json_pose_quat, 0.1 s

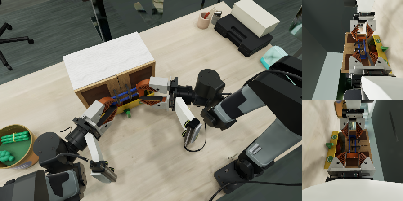R 344 -56 144, 57 82 -6, 10 1 100, 54. L 350 53 143, 49 -87 -5, -9 0 -100, 36. Camera 66 58 659, 41 -21 -89, -46 -89 0
{"right": {"position": [0.344, -0.056, 0.144], "rotation": [0.182, 0.245, 0.686, 0.660], "gripper": 0.054}, "left": {"position": [0.350, 0.053, 0.143], "rotation": [0.148, -0.211, 0.693, -0.673], "gripper": 0.036}}

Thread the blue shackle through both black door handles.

{"right": {"position": [0.343, -0.055, 0.142], "rotation": [0.176, 0.245, 0.687, 0.661], "gripper": 0.039}, "left": {"rotation": [0.147, -0.212, 0.693, -0.673], "gripper": 0.021}}
